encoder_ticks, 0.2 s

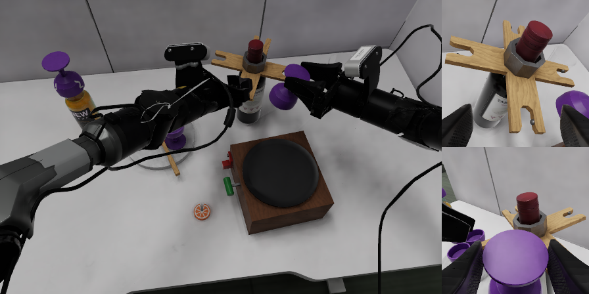R joints -7 101 -49 -70 -58 50, 425 -186 234, 66 73 -14, 71 -68 -17, 49. L joints -40 111 -80 -78 2 54, 439 -60 209, 64 -59 -49, -43 -80 41, 69. Camera 17 1 694, 51 -5 -86, -10 -99 0
1966,3200,1492,1254,1386,2622,49,1588,3311,1139,1158,2074,2668,69

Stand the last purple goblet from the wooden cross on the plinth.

2040,3166,1527,1436,1426,2642,39,1550,3253,1221,1202,1966,2484,70
